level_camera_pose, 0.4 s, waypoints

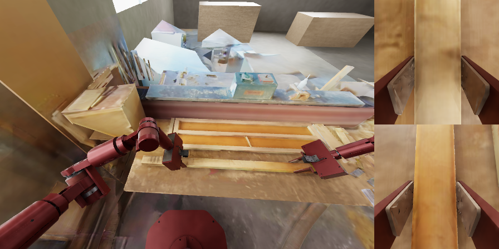R 512 580 243, -52 85 2, 6 1 100, 40. L -12 585 271, 42 91 -3, -5 -1 -100, 40. Base. Camera 612, 0 75 66, 100 -1 0
R628645311448585502506501600040 L497646318542591497495499400040 B500500500

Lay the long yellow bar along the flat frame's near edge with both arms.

R634645311447585501502500600000 L503647318542591497495499400000
